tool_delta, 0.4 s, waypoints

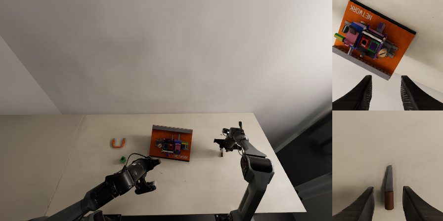R 405 880 459, 3 100 8, 93 0 -36, 34. L -70 650 271, 25 76 61, -91 39 -11, 34. Camera 926, 2 74 67, 100 -2 0

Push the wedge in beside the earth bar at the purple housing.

R502501532499500504492 L500499500501500500501
